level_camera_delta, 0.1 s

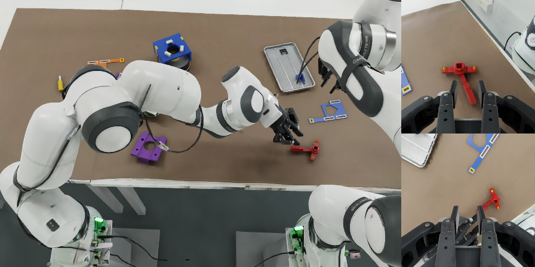R 409 785 554, 0 100 0, 69 0 -72, 30. L 346 945 452, 72 63 -30, -42 4 -91, 34. Camera 1031, 2 90 44, 100 -2 0

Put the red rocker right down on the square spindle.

R500500500500500500501 L532515506499497499499
